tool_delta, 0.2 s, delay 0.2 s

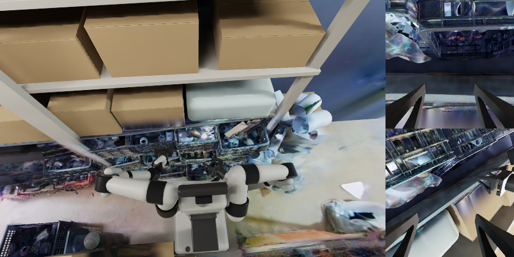R 76 1185 397, -68 15 72, -69 -43 -58, 78. L -201 1154 506, -8 41 91, -100 1 -9, 66. Camera 2209, -2 88 47, 100 2 0

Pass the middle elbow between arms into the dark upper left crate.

done
